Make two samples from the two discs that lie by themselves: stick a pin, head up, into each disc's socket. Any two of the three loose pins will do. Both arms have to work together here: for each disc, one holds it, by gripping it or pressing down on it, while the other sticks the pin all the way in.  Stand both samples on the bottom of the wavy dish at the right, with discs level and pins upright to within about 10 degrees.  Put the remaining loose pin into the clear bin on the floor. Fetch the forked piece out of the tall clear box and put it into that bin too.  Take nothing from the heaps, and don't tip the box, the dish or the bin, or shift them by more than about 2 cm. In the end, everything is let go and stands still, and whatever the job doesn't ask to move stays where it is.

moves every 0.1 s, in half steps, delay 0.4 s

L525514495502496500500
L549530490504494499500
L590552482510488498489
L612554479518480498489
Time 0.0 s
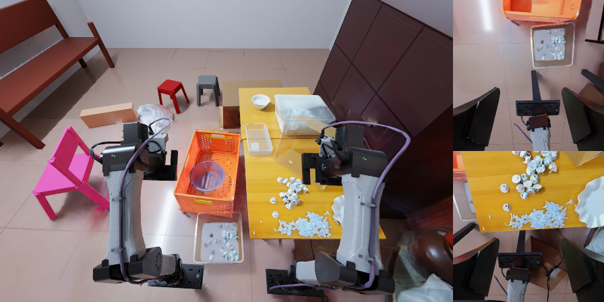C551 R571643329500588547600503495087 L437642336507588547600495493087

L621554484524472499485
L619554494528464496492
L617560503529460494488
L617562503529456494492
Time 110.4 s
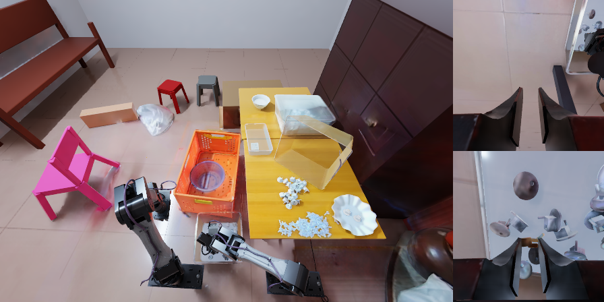C551 R465835315484591539599514510023 L409750333501599513600499500021

R502488500
R500480500
R493464506
R477442515
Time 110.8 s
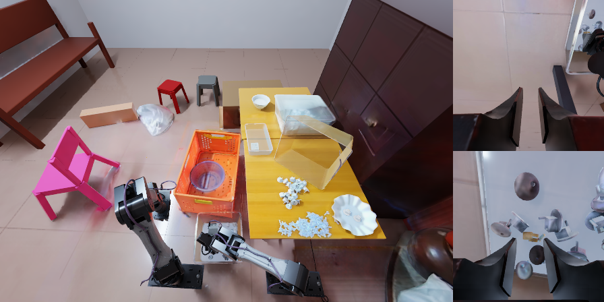C551 R464835316483590539599514510038 L409750333501599513600499500021

R453412528
R431386541506500509500
R423366544506500511500
R433360540506500511500
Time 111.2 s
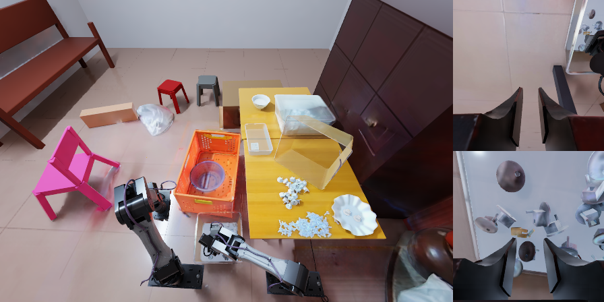C551 R469837313487592537599510510038 L409750333501599513600499500021

R451356528504500507500
R466356521503500505500
R475352515503500505500
R478346515504500507500
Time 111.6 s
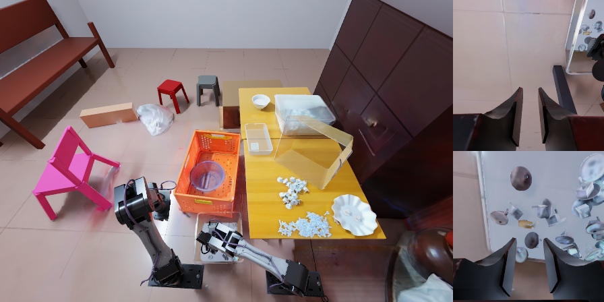C551 R466825315487592537599510510038 L409750333501599513600499500021

R480350512504500507500
R480356512504500507500
R480380512504500507500
R487404509
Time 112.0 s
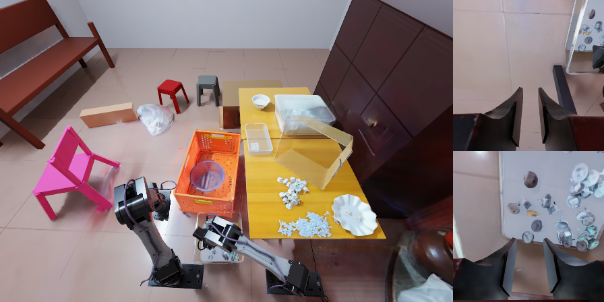C551 R464810316487592537599510510038 L409750333501599513600499500021

R493436506
R500456502
R500466502
R500466502
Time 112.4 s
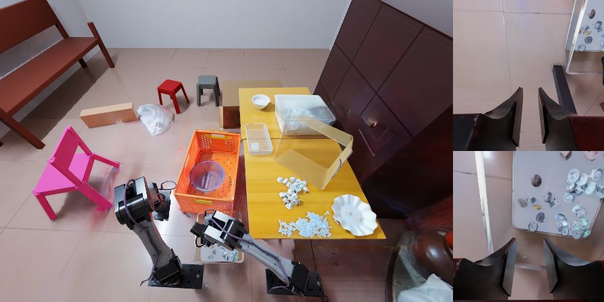C551 R462790317484591539599514510038 L409750333501599513600499500021

R498464502
R498464502
R493466506
R489474506
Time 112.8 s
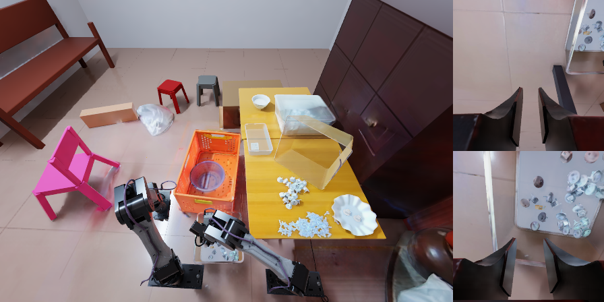C551 R462788317483590539599514510038 L409750333501599513600499500021

R495488505
hold
R506504499
R506504499
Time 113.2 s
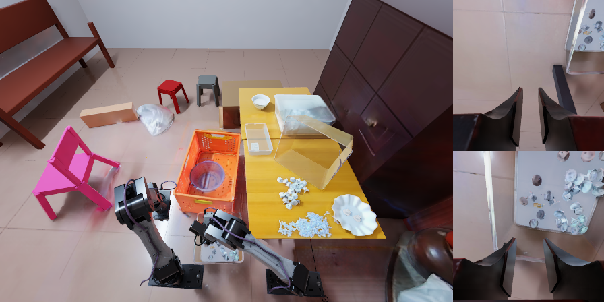C551 R462784317484591539599514510038 L409750333501599513600499500021

R504504499
R504504499
hold
hold
hold
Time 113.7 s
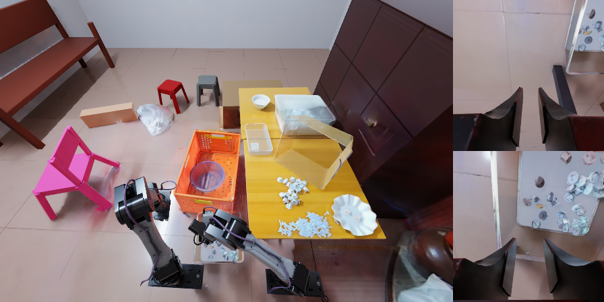C551 R461783317483590539598514510038 L409750333501599513600499500021

hold
hold
hold
hold
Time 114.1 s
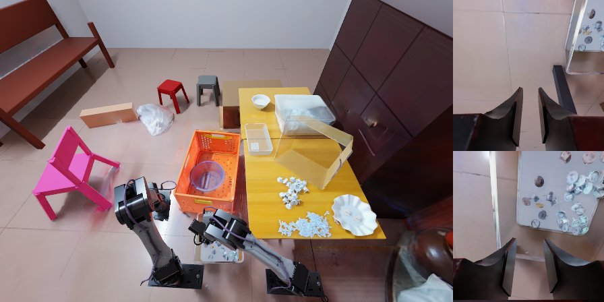C551 R461783317483590539598514510038 L409750333501599513600499500021

hold
hold
hold
hold
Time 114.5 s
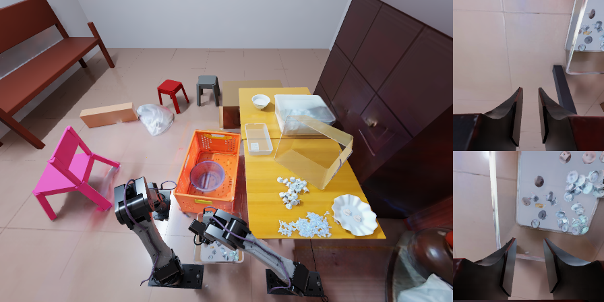C551 R461783317483590539598514510038 L409750333501599513600499500021

hold
hold
hold
hold
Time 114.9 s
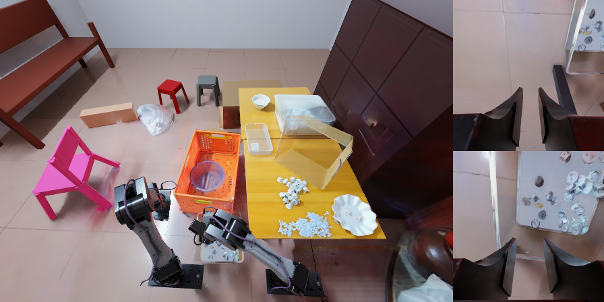C551 R461783317483590539598514510038 L409750333501599513600499500021

done
